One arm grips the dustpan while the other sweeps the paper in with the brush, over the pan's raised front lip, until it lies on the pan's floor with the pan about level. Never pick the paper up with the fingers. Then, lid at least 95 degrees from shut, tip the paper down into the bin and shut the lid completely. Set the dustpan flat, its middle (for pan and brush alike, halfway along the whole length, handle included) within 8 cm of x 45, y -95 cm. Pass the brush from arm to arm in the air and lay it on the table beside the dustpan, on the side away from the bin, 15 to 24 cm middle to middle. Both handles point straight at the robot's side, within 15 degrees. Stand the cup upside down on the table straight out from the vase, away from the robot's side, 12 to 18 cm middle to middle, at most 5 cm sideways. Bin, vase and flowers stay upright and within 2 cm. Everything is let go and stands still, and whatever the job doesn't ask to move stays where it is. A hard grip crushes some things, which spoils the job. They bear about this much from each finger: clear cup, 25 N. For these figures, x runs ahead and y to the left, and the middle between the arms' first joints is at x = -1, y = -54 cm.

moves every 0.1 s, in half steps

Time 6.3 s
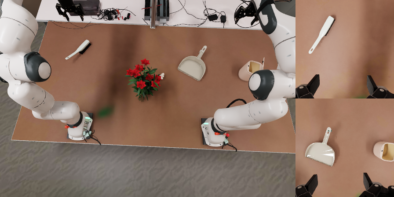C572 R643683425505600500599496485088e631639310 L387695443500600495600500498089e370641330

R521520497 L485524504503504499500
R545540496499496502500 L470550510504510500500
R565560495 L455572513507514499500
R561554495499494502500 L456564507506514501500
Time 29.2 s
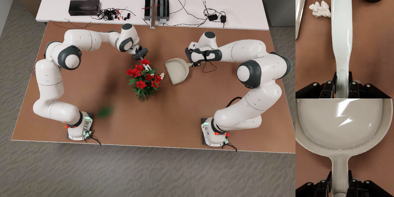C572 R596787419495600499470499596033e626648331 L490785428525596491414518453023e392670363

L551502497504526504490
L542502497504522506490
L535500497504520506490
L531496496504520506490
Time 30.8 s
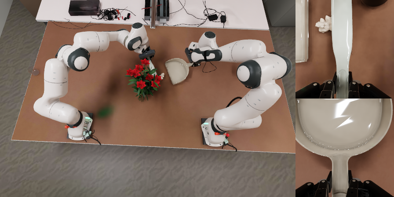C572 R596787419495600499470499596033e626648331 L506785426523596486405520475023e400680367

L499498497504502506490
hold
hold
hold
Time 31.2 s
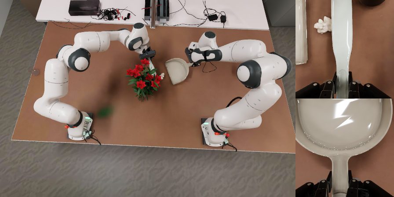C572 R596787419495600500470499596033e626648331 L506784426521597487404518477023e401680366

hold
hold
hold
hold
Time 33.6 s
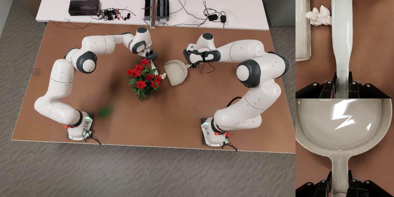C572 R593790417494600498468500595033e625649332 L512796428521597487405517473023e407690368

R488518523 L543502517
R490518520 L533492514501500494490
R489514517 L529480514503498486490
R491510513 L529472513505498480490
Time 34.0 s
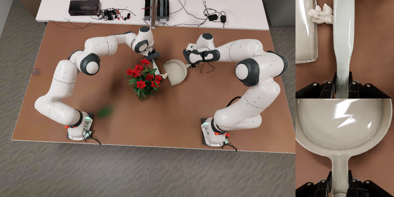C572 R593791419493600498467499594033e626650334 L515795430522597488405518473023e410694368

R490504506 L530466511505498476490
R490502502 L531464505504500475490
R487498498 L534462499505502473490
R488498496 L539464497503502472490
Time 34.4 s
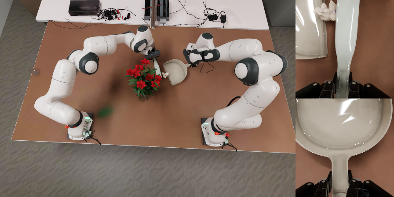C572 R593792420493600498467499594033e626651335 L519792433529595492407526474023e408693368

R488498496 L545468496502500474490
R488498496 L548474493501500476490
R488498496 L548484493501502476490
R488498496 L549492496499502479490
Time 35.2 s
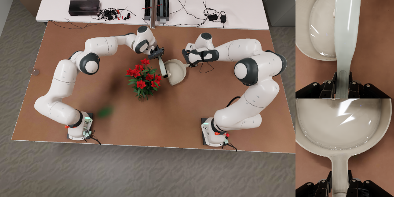C572 R591792420493600499467499594033e625651336 L529788435541591496411538474023e409695369

R503498495 L557510511497504492490
R504498496 L537500507496504496490
R504498496 L518488505496504498490
R504498496 L481470497496504500490
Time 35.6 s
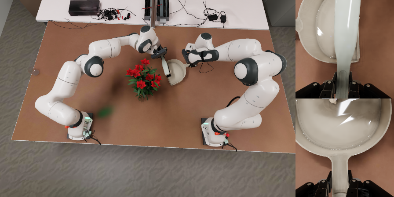C572 R591792420493600499468499595033e625651336 L535787436542591496412539473023e414701367

R504498496 L454454488496504503490
R506498496 L425452476494504508490
R506498496 L406454464491504513490
R506498496 L401462457488504514490
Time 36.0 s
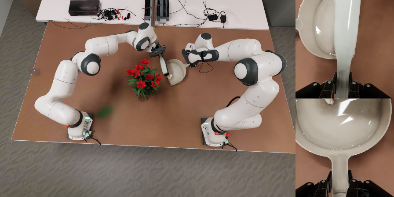C572 R591792420493600499468499595033e625651336 L531783436540592496411538474023e411696368

R506498496 L422474459490504511490
R504498496 L433480455489502508490
R504498497 L444486456489502508490
R504498497 L448486456487500507490
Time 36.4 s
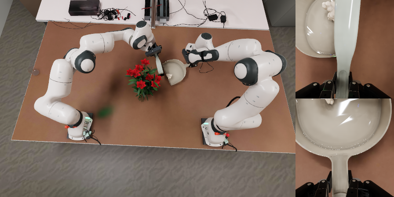C572 R591792420493600499469499595033e625651336 L521780434534594495409532475023e406688368

R504498497 L453484460488500505490
R502498496 L455484464489500504490
R502498496 L460484464490500502490
R502498496 L462484465490500502490
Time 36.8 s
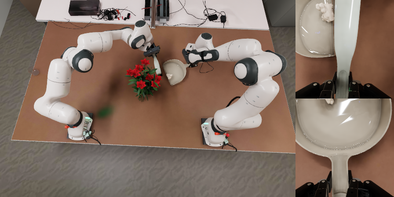C572 R591792420493600498468499595033e625651336 L517780433530595494407528474023e404684367

R502498496 L463484466490500502490
R501496498 L465484467490500502490
R501496498 L471484468490500502490
R501496498 L477486470491500500490
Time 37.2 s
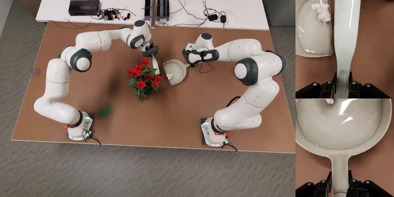C572 R591792420493600498468499595033e625651335 L514779432529596493407526474023e403682367

R501496498 L481488470491500500490
L485490472492500498490
L484490474492500498490
L486490475492500498490
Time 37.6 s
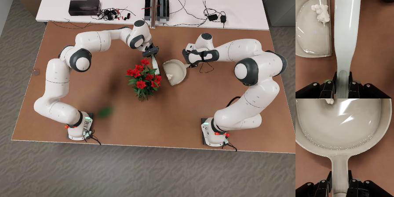C572 R591792419493600498468499595033e625650335 L513779430529595492407526474023e402681367

L486490479494500499490
L488492485
L492496489
L498500495
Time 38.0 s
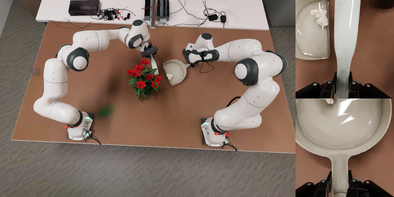C572 R591792420493600499468499595033e625650335 L511777428529595490407525473023e400679366

L503502499
L504504502
L505502503
L504502504
L504502504
L504502504
L504502504
L504502504
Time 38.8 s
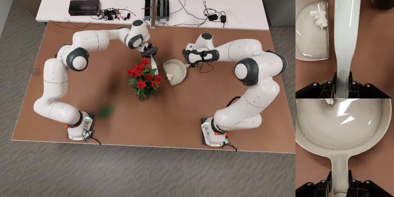C572 R591792420493600499468499595033e625650335 L511777428528595489407525473023e400679366

L504502504
L504502504
L504502504
L504502504
L504502504
L505502503
L505502503
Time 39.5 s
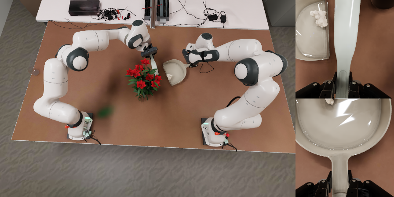C572 R591792420493600499468499595032e625650335 L511777428529595489407525473023e400679366

L504502502
L504500500
hold
hold
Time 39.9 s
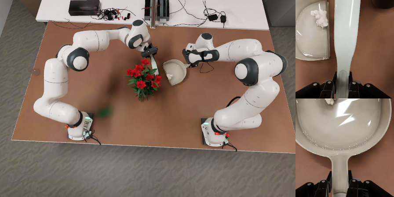C572 R591792419493600499468499595033e625650335 L512778428529595489407525473023e400679366

hold
hold
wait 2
L512518504508500497490
L526536506516500495490
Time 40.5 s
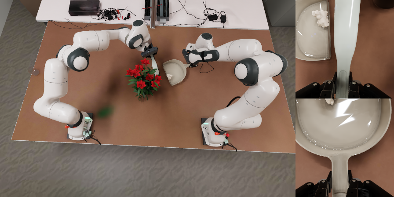C572 R591792419493600499468499595033e625650335 L512777428529595490407526473023e400679366

L539554506521500493490
L544566502526500493490
L542570501528500494490
L541566503528498494490
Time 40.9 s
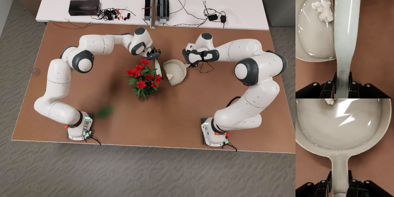C572 R591792419493600499468499595033e625650335 L521787430535593501409535478023e405684366

L538552506522496496490
L536538509516496499490
L536524514511496501490
L540512523506496501490
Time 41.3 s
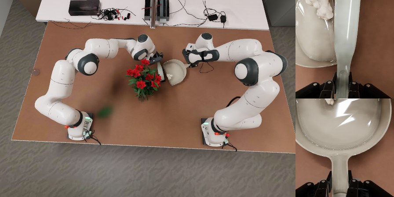C572 R591792419493600498468499595033e625650335 L527793430537593507409538481023e410688365

L545504527506496501490
L542504528504496502490
L543504526503496504490
L543506526503496504490
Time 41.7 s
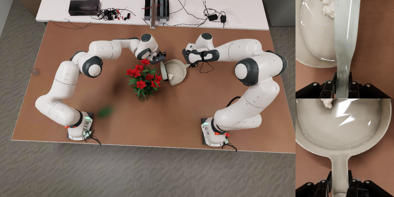C572 R591792419493600498468499595033e625650335 L532793432538592508410539481023e414693365

L542504528503496504490
L542506528504496502490
L536504527
L535504524
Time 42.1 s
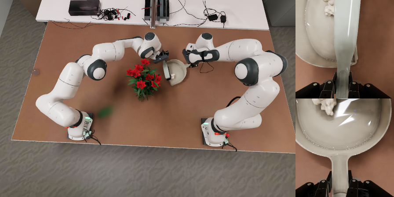C572 R592792419493600498468499595033e625650335 L538793434537593508410538480023e418700364

L528504521
L519506516
L506502514
L498494513
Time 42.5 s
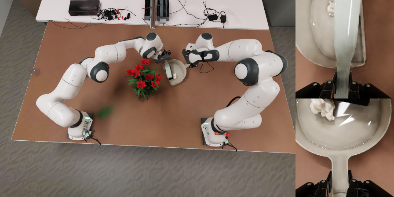C572 R591792419493600498468499595033e625650335 L542793435539592508410539479023e421705363

L489476508504500504490
L484460505504500506490
L464444495504500506490
L444430487502500505490
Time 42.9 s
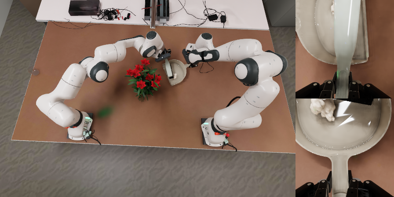C572 R591792419493600498468499595033e625650335 L542788436539592510411540480023e420703363

L415440486497500505490
L395456487495500506490
L392474488491498504490
L403486484492500503490
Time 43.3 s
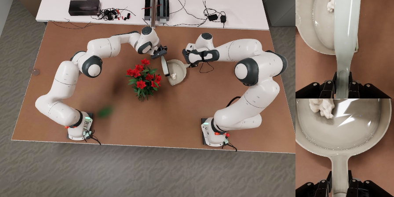C572 R591792419493600498468499595033e625650335 L532782438537592509410538479023e413692365

L420492480493500501490
L436494477494502499490
L447492476494502499490
L456490476494504499490
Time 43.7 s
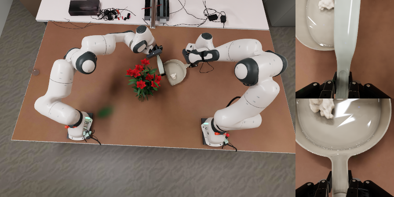C572 R591792419493600498468499595033e625650335 L524783438537593507410538477023e407687367

L462490478
L465488480
L464488482
L464488482496502498490
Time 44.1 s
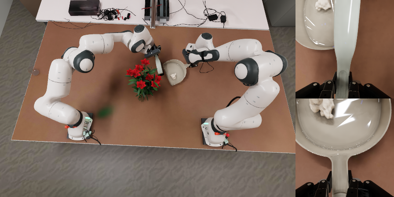C572 R591792419493600498468499595033e625650335 L521783438537593505410537477023e405686367

L469488482
L473488482
L480488481
L485488481
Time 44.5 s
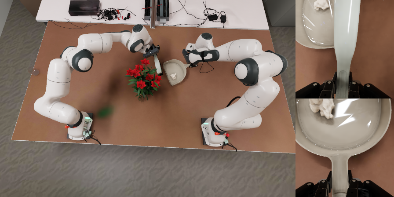C572 R591792419493600498468499595033e625650335 L519783438537593505410537477023e403684368

L488488480
L487488482
L485492481
L486498484
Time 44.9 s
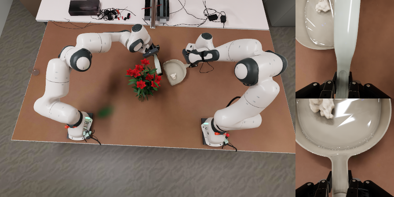C572 R591792420493600498468499595033e625650335 L518781437538592504410538477023e402683367

L488504487
L496506491
L502506496
L504504500
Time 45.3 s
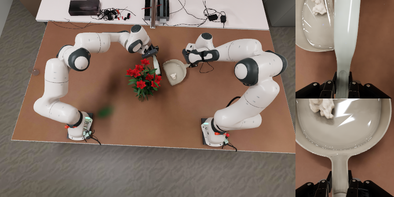C572 R591792420493600498468499595033e625650335 L516781435538593504410538478023e400681367

L505500503
L506500505
L504500504
L504500504
L504500504
L504500504
L504500504
L504500504
L505502503
L504502502
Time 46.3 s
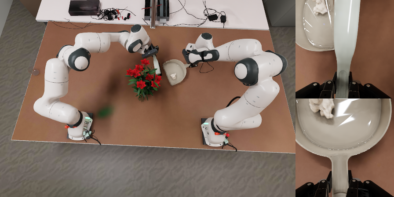C572 R591792420493600498468499595032e625650335 L517781436538592504410538478023e400681367

L504504500
L504504500
L504504500
L503504499
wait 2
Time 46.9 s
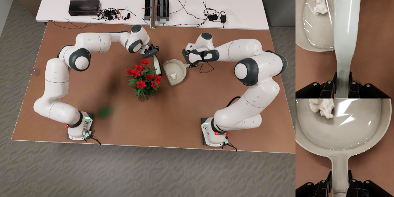C572 R591792420493600498468499595033e625650335 L517781436538592504410538477023e401682367

hold
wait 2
R518476505499506506490 L493494501497486505490
R534452508496510512490 L489488504497474510490
R538446508495512513490 L489488504497470510490
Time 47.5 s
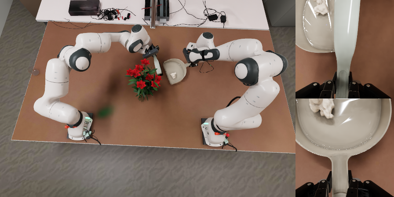C572 R593791421490600498471499596033e626650335 L517781436537593504411537472023e402682367

R547440504496522512490 L482482504498462513490
R546442494497532510490 L476476503499454515490
R539448486497542505490 L467472503498448517490
R536454478498550504490 L462468503497446519490
